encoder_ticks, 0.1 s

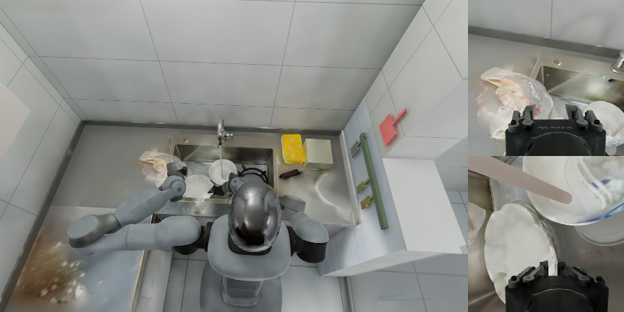R joints -31 89 -48 54 118 -22 25, 419 235 28, 11 63 -77, -13 -75 -64, 13. L joints 0 9 58 -140 -116 10 -58, 411 371 385, 68 18 -71, 26 -97 0, 54. Camera -199 40 1590, 50 3 -86, 5 -100 0
1697,3060,1500,2658,3393,1793,2332,13,2049,2154,2705,461,729,2158,1392,54

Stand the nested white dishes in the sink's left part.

1697,3060,1500,2659,3394,1794,2335,0,2049,2154,2705,461,729,2158,1392,54
